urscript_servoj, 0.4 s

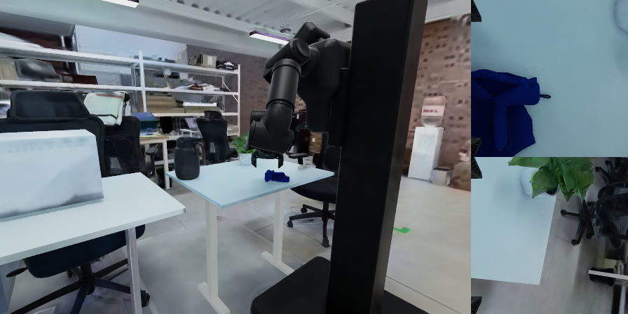R joints 25 -11 -32 -156 -2 71 42, 376 -332 220, 80 21 -56, 26 -96 2, 108. L joints 20 34 -29 -148 11 70 -4, 258 50 56, 44 -46 -77, -72 -69 0, 108. Camera -569 879 354, 78 -59 -20, -60 -80 0
servoj([0.4388, -0.1964, -0.5516, -2.7234, -0.0394, 1.2311, 0.7387]) # right
rq_move(0) # right
servoj([0.3529, 0.5855, -0.5002, -2.5860, 0.1952, 1.2169, -0.0636]) # left
rq_move(0) # left

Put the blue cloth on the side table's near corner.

servoj([0.3576, 0.5857, -0.5576, -2.4646, 0.1589, 1.0871, -0.0417]) # left
rq_move(85) # left
